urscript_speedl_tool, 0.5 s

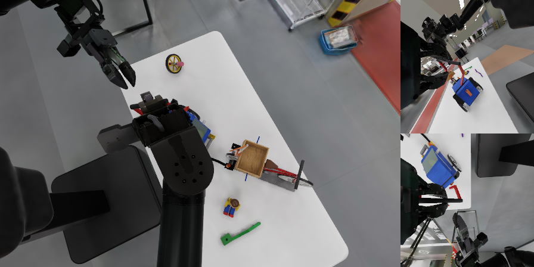R -157 559 233, -36 77 53, -28 -63 72, 15. L -217 553 293, 53 44 -73, 24 74 62, 35. Camera 899, 0 97 24, 100 0 0

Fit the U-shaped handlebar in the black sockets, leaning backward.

speedl(in_tool([0.000, 0.000, 0.000, 0.00, 0.00, 0.00]), a=5) # right
rq_move(255) # right
speedl(in_tool([-0.015, -0.017, 0.026, -0.05, 0.05, 0.20]), a=5) # left
rq_move(155) # left
